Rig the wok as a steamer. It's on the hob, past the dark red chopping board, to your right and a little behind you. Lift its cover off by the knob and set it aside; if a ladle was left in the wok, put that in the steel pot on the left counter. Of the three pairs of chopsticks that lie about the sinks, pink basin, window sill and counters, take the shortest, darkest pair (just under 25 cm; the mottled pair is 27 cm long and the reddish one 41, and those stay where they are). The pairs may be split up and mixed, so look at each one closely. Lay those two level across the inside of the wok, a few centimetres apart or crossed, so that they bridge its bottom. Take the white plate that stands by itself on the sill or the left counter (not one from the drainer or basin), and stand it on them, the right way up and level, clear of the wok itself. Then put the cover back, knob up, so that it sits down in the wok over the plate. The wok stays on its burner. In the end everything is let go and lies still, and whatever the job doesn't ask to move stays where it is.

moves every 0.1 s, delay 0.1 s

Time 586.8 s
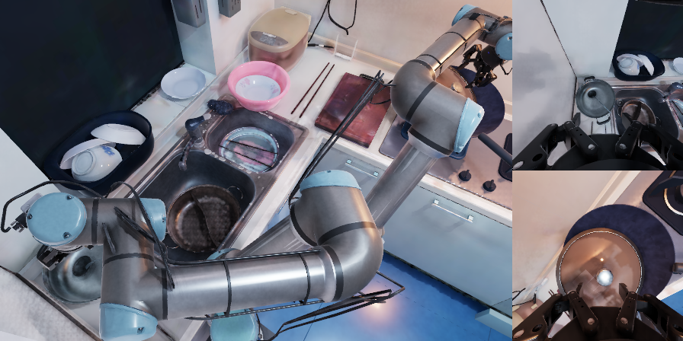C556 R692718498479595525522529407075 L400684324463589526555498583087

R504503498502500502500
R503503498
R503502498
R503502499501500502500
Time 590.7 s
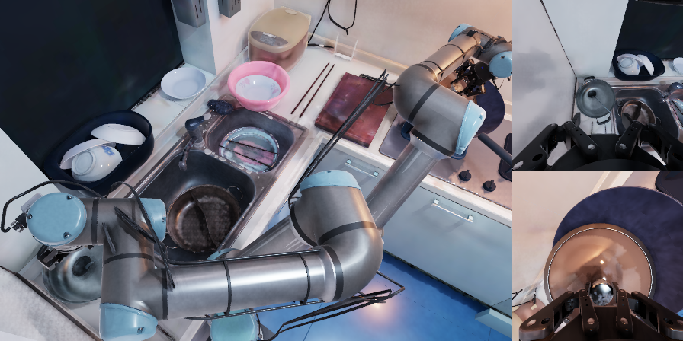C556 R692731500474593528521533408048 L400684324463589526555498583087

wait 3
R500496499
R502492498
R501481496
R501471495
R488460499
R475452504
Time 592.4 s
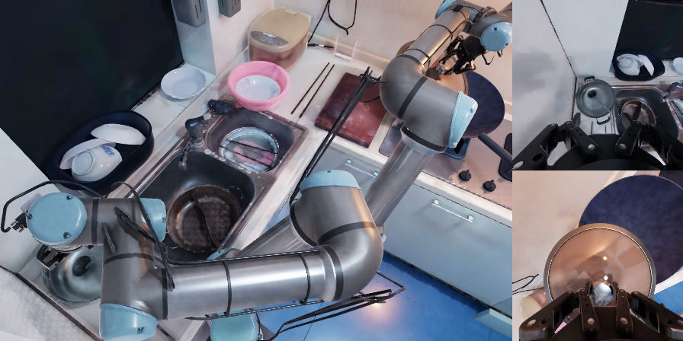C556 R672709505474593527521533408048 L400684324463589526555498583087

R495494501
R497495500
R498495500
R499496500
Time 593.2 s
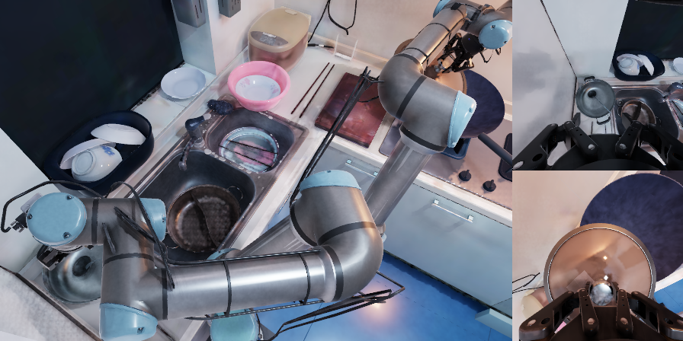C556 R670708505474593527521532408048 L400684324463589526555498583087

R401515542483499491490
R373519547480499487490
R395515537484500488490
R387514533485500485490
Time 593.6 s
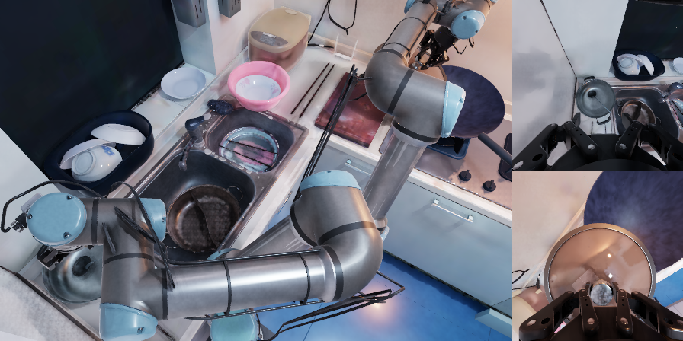C556 R646712515481597513523517404048 L400684324463589526555498583087

R389513526487500483490
R392511521489500482490
R410508515492500485490
R438505509495500489490
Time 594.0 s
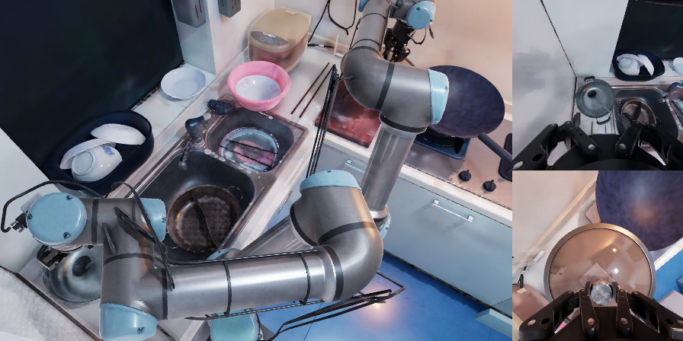C556 R620715521494600502525503403048 L400684324463589526555498583087

R463502505498500493490
R481500503499500496490
R491499501
R496499501
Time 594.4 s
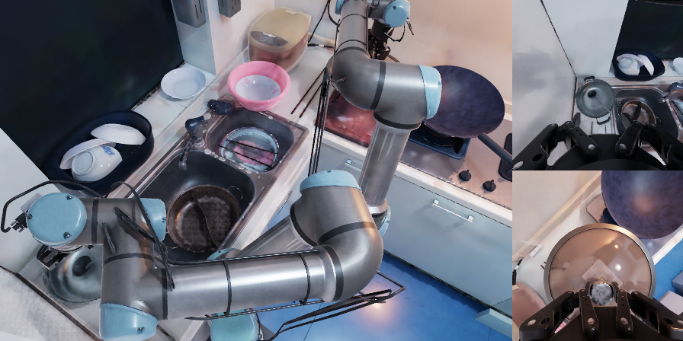C556 R611716522500600500525500403048 L400684324463589526555498583087

R499498500
R500498500
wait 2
R499511505
R496542516
R491583527
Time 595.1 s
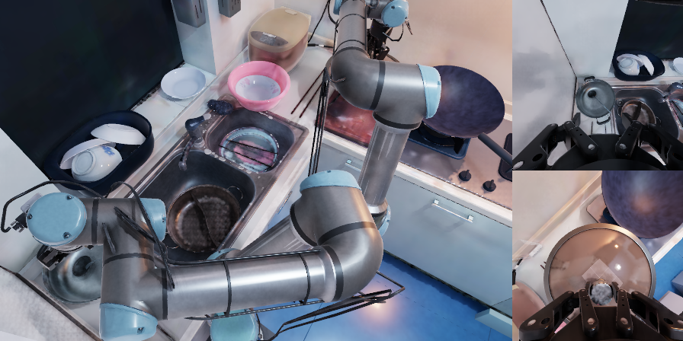C556 R611717523500600500525500403048 L400684324463589526555498583087

R486620533
R488604526
R486608521
R488589514
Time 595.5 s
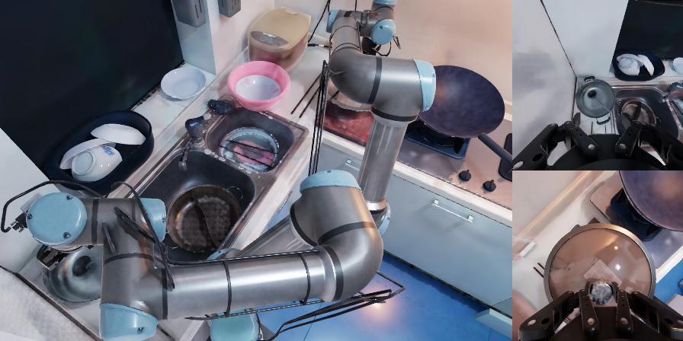C556 R608742530500600500525500403048 L400684324463589526555498583087

R490566509
R493543505
R496524502
R498513501
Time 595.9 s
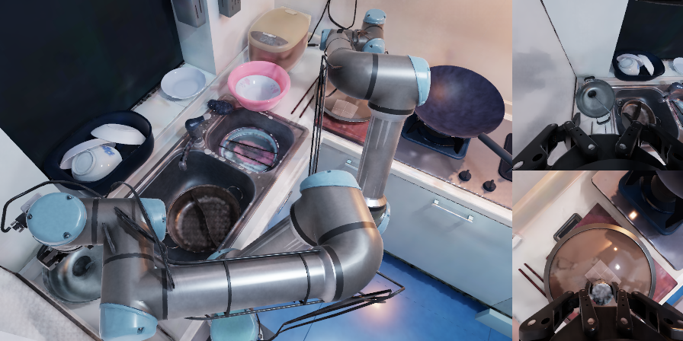C556 R606756532500600500525500403048 L400684324463589526555498583087

R499507500
R500504500
hold
hold
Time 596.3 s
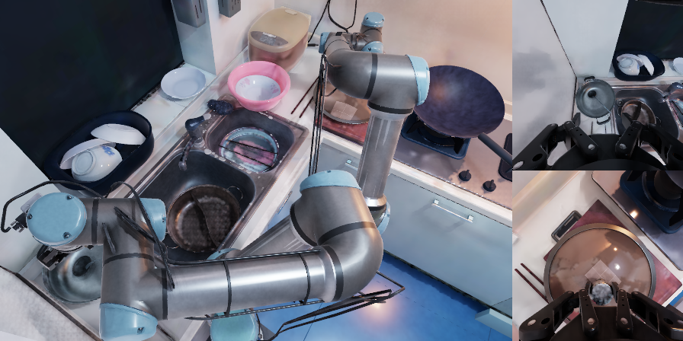C556 R605758532500600500525500403048 L400684324463589526555498583087

R500501500
R500502500
R500502500
R500503500
R500502500
R500503500
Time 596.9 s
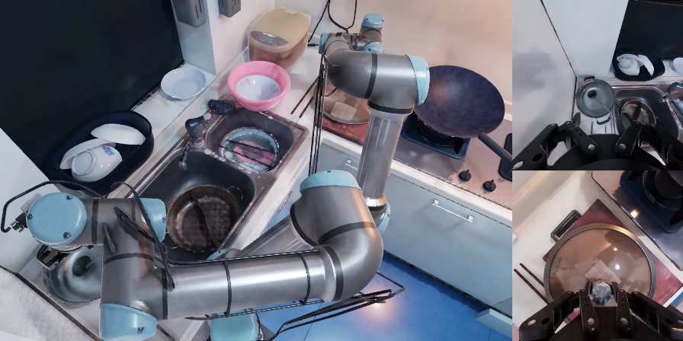C556 R605759532500600500525500403048 L400684324463589526555498583087

R500503500
R500503500
R500504500
R500504501
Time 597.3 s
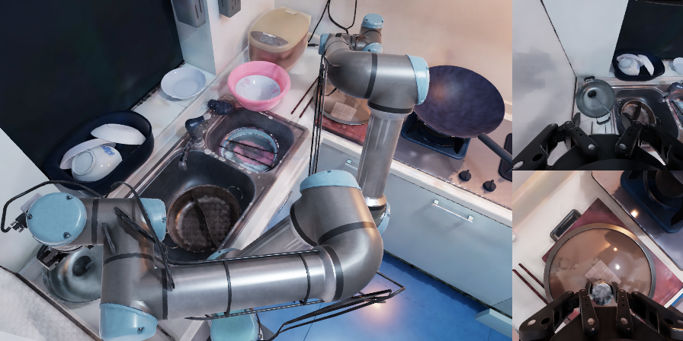C556 R605760532500600500525500403048 L400684324463589526555498583087

R500504501
R500503500
R500503500
R500503500
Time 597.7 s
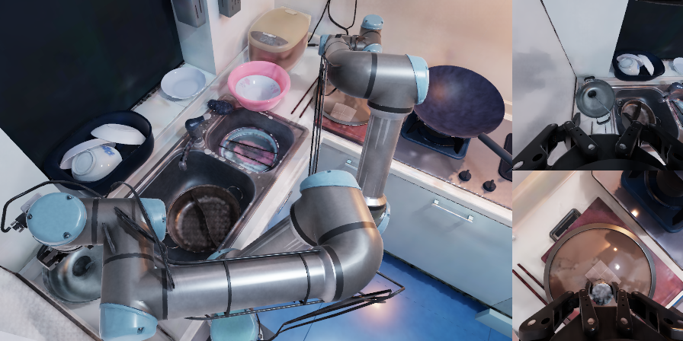C556 R605761532500600500525500403048 L400684324463589526555498583087

R500504500
R500504500
R500504500
R500504500
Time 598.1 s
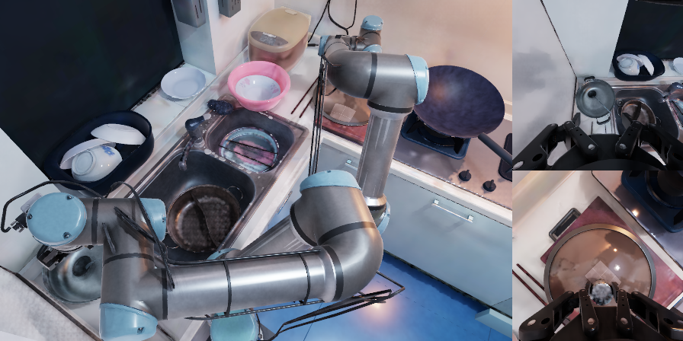C556 R606761532500600500525500403048 L400684324463589526555498583087

R500504500
R500500500
hold
R500499499
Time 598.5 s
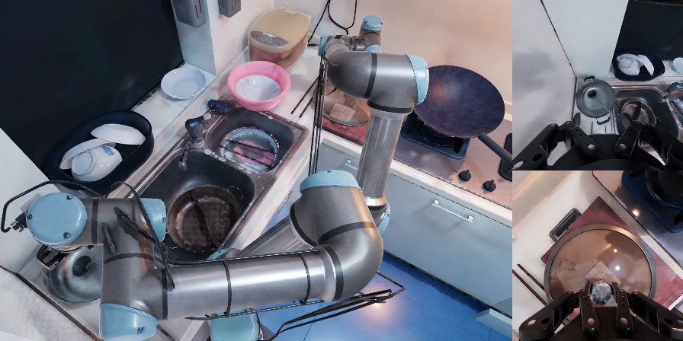C556 R606761532500600500525500403048 L400684324463589526555498583087

R500498499
hold
hold
hold
hold
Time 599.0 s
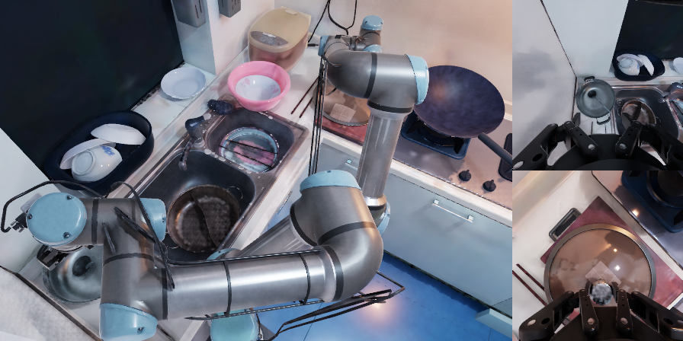C556 R605761532500600500525500403048 L400684324463589526555498583087

R500498500501500500528
R500497500501500500528
R500497501501500500528
R500497501501500500528
